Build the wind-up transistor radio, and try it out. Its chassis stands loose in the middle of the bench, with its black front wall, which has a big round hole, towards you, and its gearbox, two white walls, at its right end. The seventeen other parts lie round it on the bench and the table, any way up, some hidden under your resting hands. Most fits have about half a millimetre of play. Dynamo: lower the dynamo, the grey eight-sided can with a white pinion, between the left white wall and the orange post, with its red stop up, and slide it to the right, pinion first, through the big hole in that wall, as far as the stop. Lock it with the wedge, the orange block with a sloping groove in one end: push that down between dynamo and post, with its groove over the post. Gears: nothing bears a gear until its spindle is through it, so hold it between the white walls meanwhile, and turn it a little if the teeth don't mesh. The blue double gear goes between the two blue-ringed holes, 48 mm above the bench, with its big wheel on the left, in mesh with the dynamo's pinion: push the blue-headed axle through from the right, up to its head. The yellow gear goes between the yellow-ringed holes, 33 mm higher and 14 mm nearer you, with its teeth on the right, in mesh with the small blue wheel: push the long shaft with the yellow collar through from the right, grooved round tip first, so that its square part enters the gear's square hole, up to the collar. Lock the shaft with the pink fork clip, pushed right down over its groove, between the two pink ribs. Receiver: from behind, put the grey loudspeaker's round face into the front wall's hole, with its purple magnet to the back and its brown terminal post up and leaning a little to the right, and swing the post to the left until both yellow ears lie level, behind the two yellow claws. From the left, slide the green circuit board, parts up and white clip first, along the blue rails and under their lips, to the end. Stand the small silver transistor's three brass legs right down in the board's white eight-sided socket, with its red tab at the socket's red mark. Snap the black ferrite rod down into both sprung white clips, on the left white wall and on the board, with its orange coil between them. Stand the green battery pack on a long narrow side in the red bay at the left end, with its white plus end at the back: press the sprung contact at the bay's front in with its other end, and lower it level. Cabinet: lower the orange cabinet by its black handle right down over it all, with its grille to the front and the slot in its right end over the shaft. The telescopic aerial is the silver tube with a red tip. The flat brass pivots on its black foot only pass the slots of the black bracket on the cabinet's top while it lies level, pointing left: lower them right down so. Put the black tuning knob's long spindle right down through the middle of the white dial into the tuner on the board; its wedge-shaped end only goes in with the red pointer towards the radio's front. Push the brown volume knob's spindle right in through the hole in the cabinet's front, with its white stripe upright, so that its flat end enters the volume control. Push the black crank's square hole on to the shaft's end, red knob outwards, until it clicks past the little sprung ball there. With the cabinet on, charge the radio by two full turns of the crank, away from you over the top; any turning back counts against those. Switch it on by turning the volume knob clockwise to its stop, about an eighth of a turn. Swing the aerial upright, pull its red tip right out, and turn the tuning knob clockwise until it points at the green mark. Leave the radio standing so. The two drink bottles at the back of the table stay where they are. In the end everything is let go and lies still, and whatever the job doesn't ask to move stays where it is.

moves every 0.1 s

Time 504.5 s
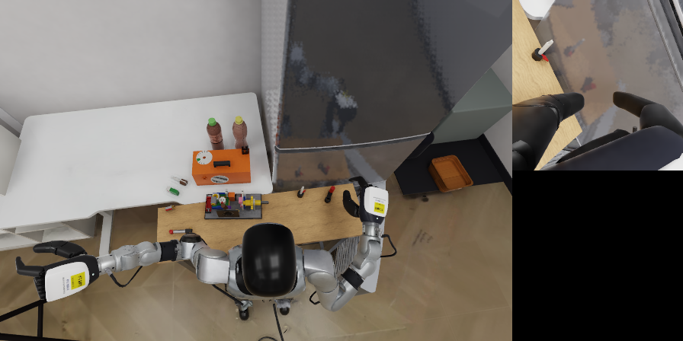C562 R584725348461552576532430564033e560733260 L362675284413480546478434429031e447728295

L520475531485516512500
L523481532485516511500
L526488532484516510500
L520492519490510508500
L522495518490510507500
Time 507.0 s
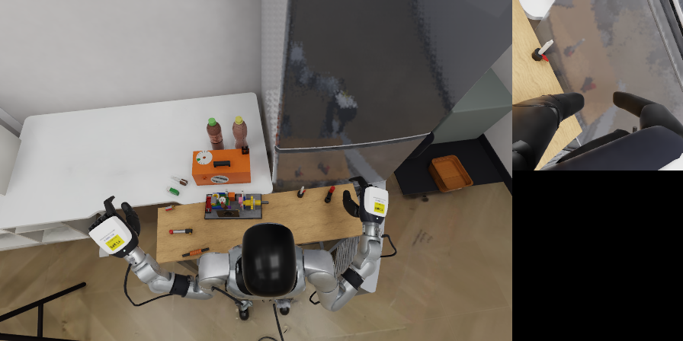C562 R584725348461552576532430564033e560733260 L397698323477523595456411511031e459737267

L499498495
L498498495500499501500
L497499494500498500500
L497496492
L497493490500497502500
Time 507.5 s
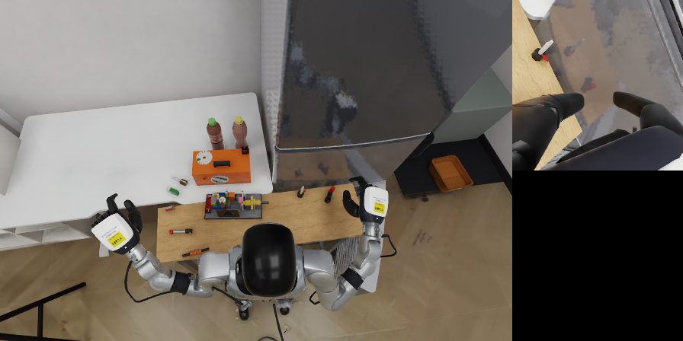C562 R584725348461552576532430564033e560733260 L397700326480523595454412512031e460737268

L497493488500497503500
L497492488500497503500
L497492488500497503500
L497492488500497503500
L498492490501498502500
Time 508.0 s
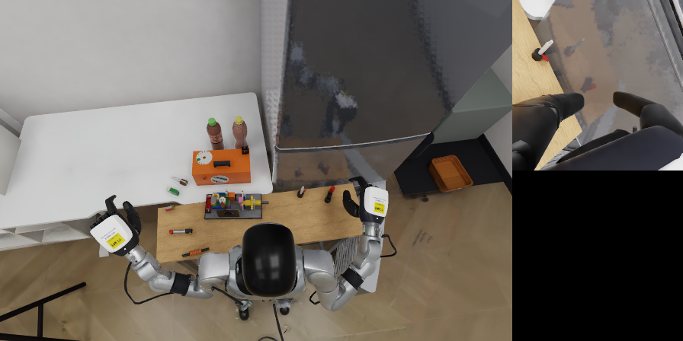C562 R584725348461552576532430564033e560733260 L397700324478524595455412511031e459737267

L500494493
L500497496
L500499498
hold
hold
L510511503496504499500
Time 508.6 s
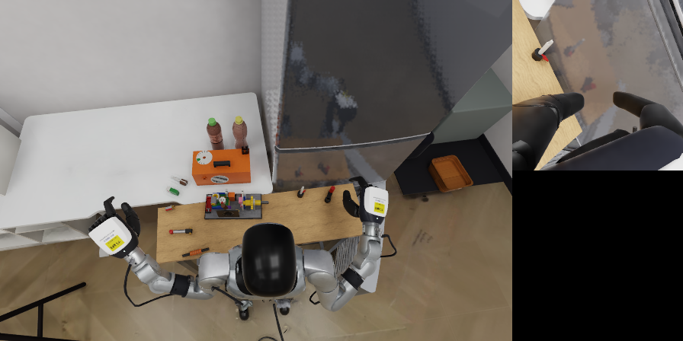C562 R584725348461552576532430564033e560733260 L397699323477523595455411511031e460737266

L520522505492508497500
L522523506492509497500
L524523506493511496500
L525525503493511495500
L527529501491512494500
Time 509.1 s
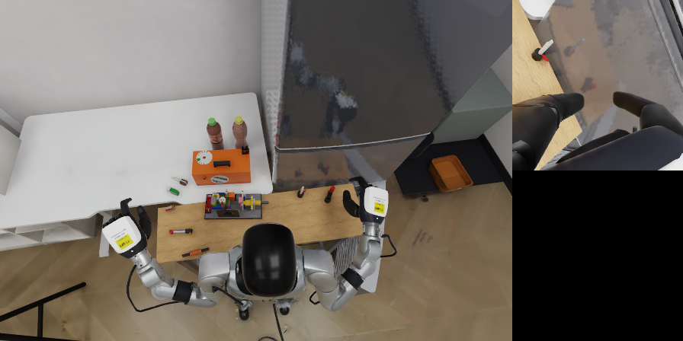C562 R584725348461552576532430564033e560733260 L405707324490534593454415526031e462736261

L526530500491512493500
L517519500495508494500
L516517499496507494500
L514518497495506493500
L515519497494507494500
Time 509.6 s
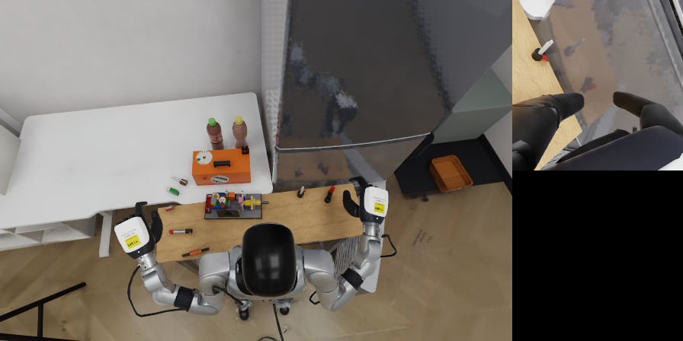C562 R584725348461552576532430564033e560733260 L414717324506545589452423543031e465735256

L509512498497504495500
L506511498498503496500
L505511498498503496500
L505512498497503496500
L504510498498502496500
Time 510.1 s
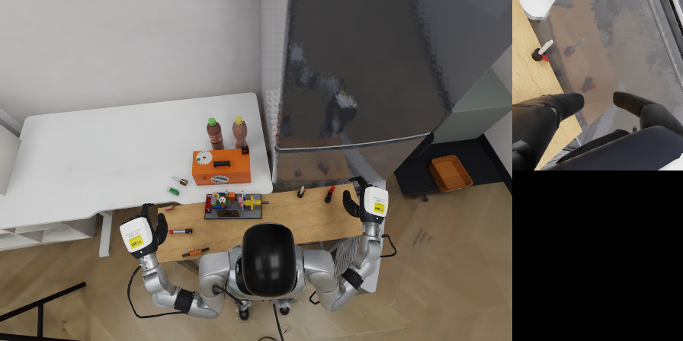C562 R584725348461552576532430564033e560733260 L418722324513549586452428549031e465734254

L503509498499502496500
L502509498499502496500
L501507498499501497500
L501504500
L502501502500501499500
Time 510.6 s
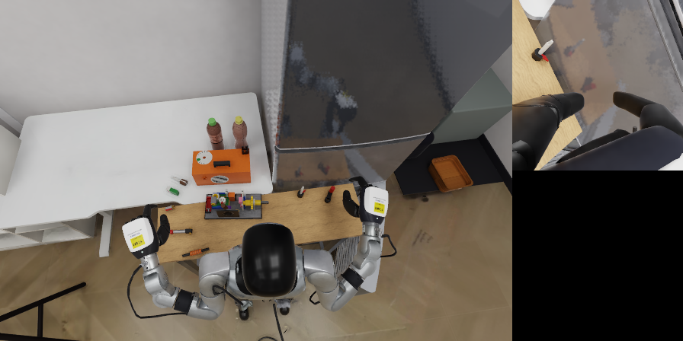C562 R584725348461552576532430564033e560733260 L419724324517551585451430552031e465734253

Le499498497
hold
hold
L497499499
L497499499
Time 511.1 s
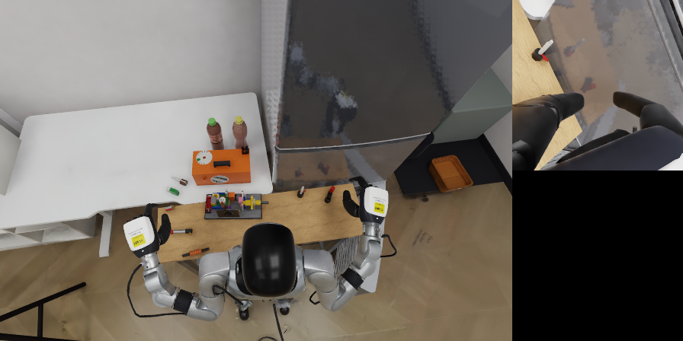C562 R584725348461552576532430564033e560733260 L420724324519551584451430553031e465733253

L498500499
L498500499
L498501499
L498501499
hold
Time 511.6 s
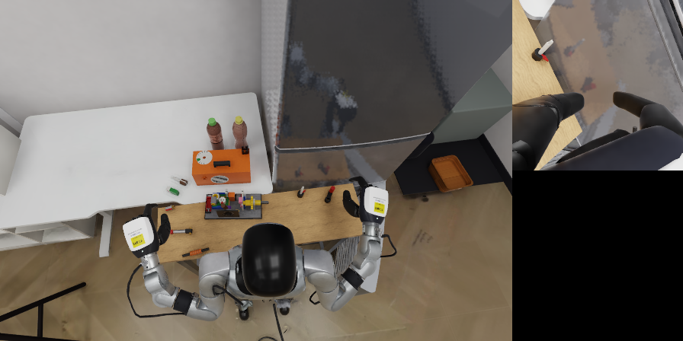C562 R584725348461552576532430564033e560733260 L419724324518550585451430552031e464733253

hold
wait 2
L499497500498500501496
L497494500496500502500
L487493502491499505500
L478492504487500508500
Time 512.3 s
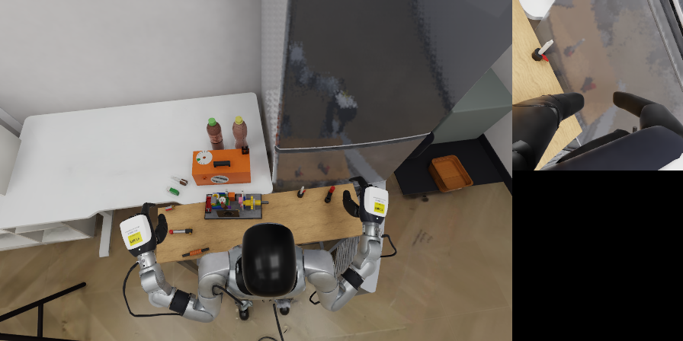C562 R584725348461552576532430564033e560733260 L417723324516555582452432555031e462732252

L469500507483499510500
L464509508481498511500
L463521509480497510500
L466525512480497510500
L473529514480497510500
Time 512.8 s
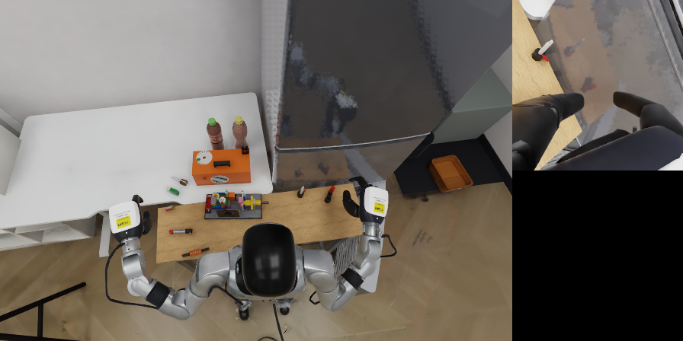C562 R584725348461552576532430564033e560733260 L403727329504579561464444575031e446726255

L477530515480498511500
L483532516479498511500
L486532517479497512500
L493532517480497512500
L497532518480497513500
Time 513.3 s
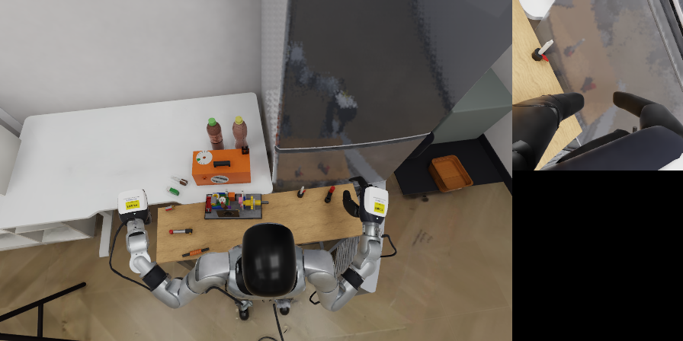C562 R584725348461552576532430564033e560733260 L399741337491593535471464589031e440725263

L504530519480498513500
L508529520480498514500e498504524
L513528519481498514500
L514525517483498513500
L511517514488498511500
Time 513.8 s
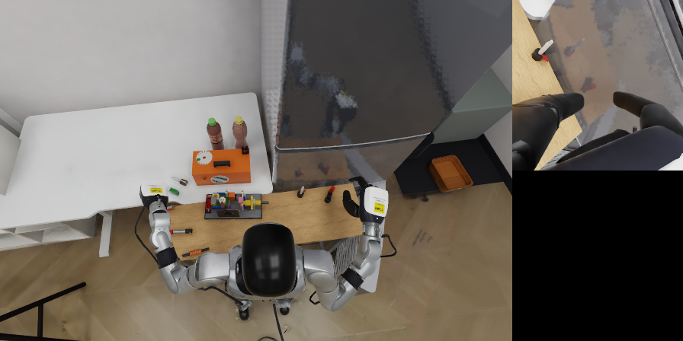C562 R584725348461552576532430564033e560733260 L406755345477597508475486596031e440727272

L506513510490498510500
L503512507491498509500
L502510506492498508500
L500508505494498507500
L498502505497498505500
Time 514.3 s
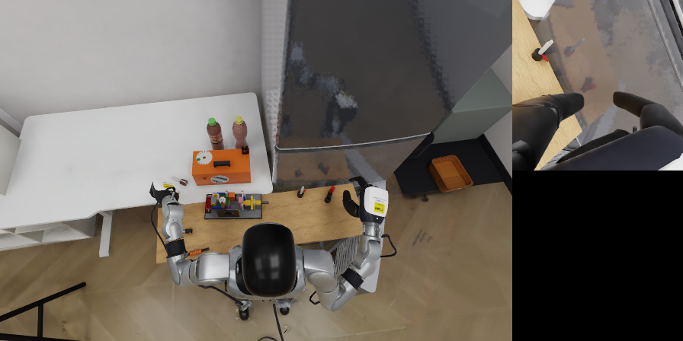C562 R584725348461552576532430564033e560733260 L409762347469595495476497597031e442729277

L498500503499499503500
L499498501500499501500
L500498501
L501499501500500500500
L501500501
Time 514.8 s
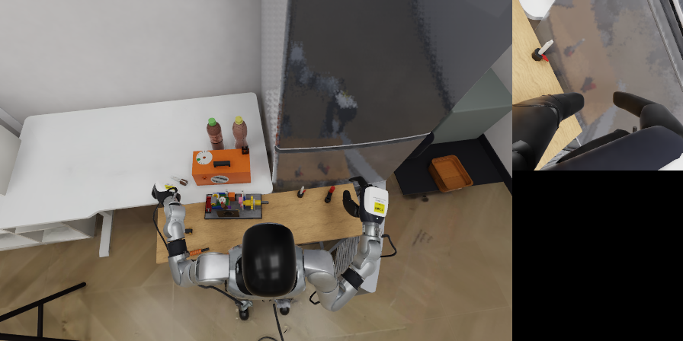C562 R584725348461552576532430564033e560733260 L410764346470595492475500597031e443729277

L501498502501500500500
L499496502e497497500
L498494504e496497501
L498493505
L498493505
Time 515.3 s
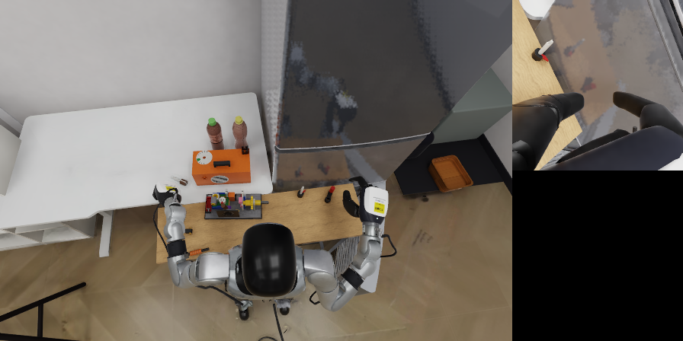C562 R584725348461552576532430564033e560733260 L411765346471595492476501597031e442729277

L496492504
L496493504
L497494503
L497495502
L498497501
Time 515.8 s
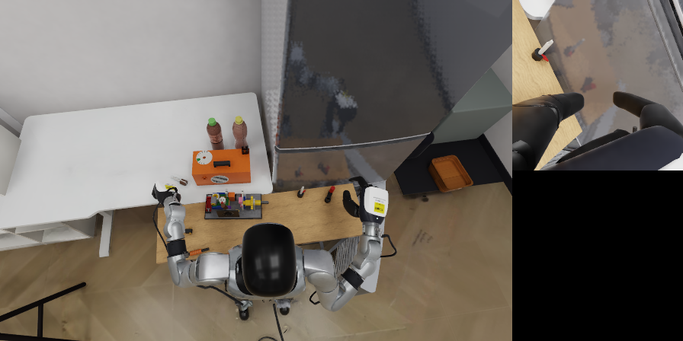C562 R584725348461552576532430564033e560733260 L410764347470595493475500597031e442729277

L499498501
hold
hold
hold
L499507500500501500507
L499515500500501500507
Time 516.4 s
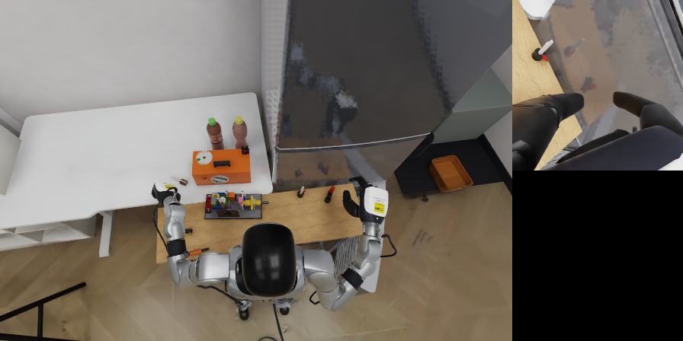C562 R584725348461552576532430564033e560733260 L410764347469595494476498597031e442729277

L498521500
L499524497
L498520496
L499517497
L500516497
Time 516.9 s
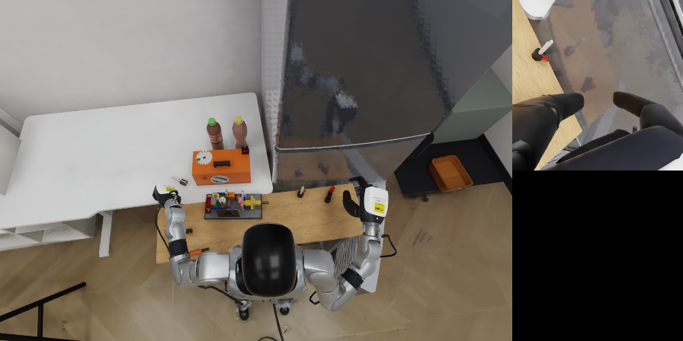C562 R584725348461552576532430564033e560733260 L409770347469595495476498597031e444730277

L500516497
L501513498e497498499
L500512497e496497499
L501513497
L502514497
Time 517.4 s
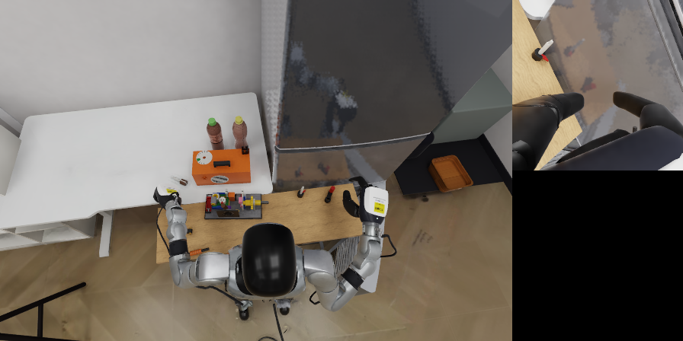C562 R584725348461552576532430564033e560733260 L408774347468595494476498597031e443729277

L501510497
L502508497
L503506497
L502506498
L502505498
L502505498
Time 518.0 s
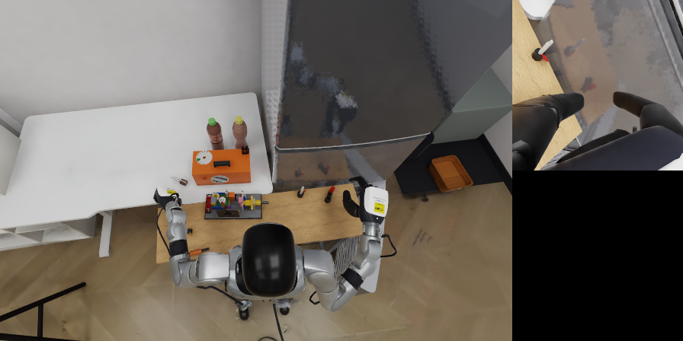C562 R584725348461552576532430564033e560733260 L408775347469595494476498597031e443730277

L502504498
L501503498
L501502499
hold
hold
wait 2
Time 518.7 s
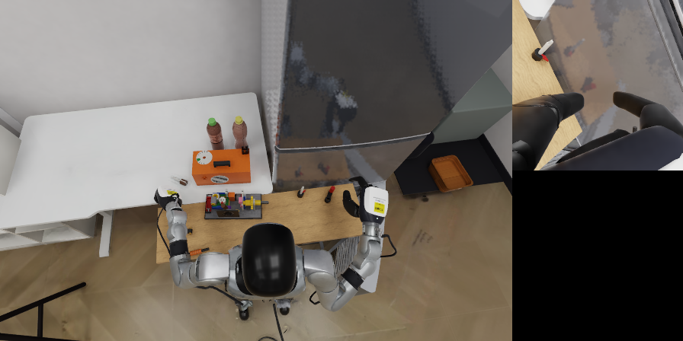C562 R584725348461552576532430564033e560733260 L408776346469595493476499597031e443730277

L500501500499500500490
L500502500499500500490
hold
hold
hold
hold
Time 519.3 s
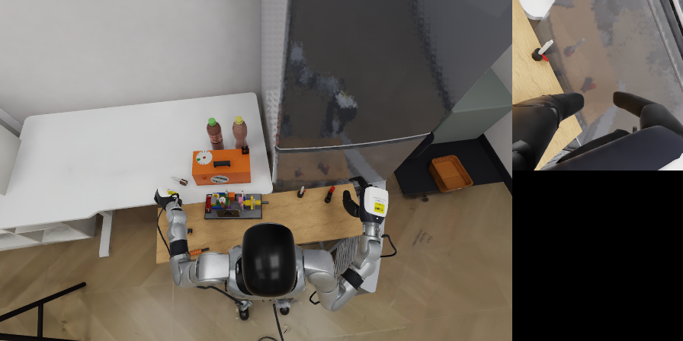C562 R584725348461552576532430564033e560733260 L408776346469595493476500597028e443730277

L500500501500500500477
L500500501500500500477
L500500500500500500490
L500499500500500500490
L500499500500500500490
hold
R500494500 L500495500
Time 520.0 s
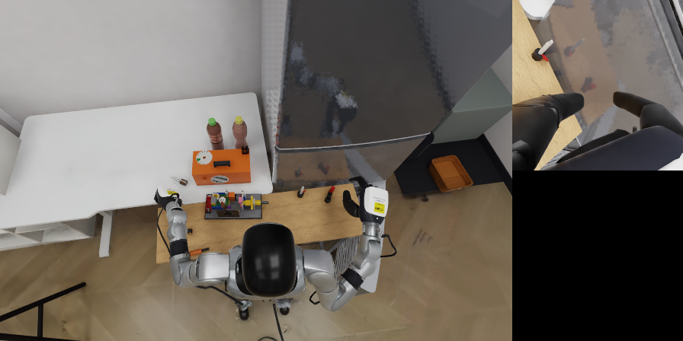C562 R584725348461552576532430564033e561733260 L408776346470595492476500597016e443730277

R500487500 L500491500
R499474500 L500487501
R498464500502500499500 L499485501
R495458501505497497500 L499488500
R493457502508494496500 L499490500
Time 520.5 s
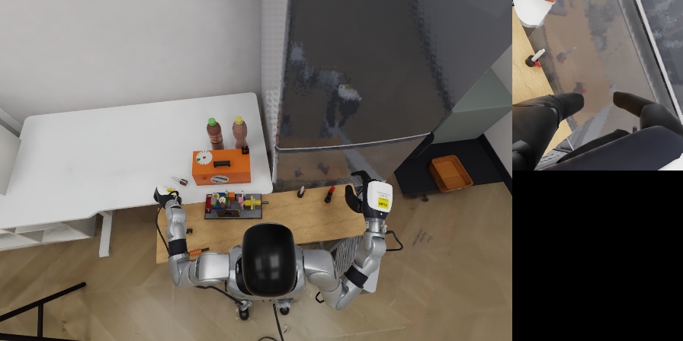C562 R582713348460550577529428563033e565732261 L409772347470595492476500597016e443729277

R492457503510492495500 L499492499500499500490
R494468502507494497500 L498494499
R494470502507494498500 L498494499
R492468503507494498500 L498493501501499499490
R490462504508492498500 L498492501
